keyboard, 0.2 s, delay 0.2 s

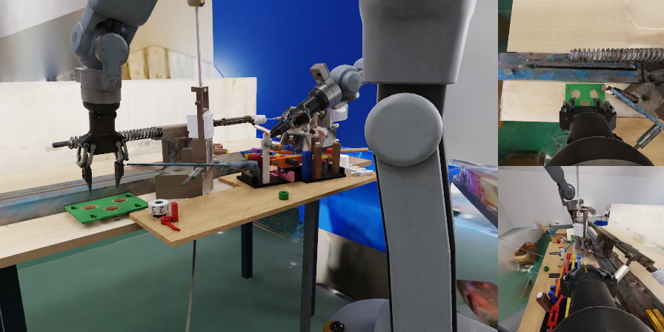R 60 180 1054, -77 49 -41, -47 0 88, 7. L -315 246 799, -12 98 13, 75 0 66, 57. Camera 307, 0 25 97, 100 0 0

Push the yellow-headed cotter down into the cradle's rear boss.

R> f1 x7
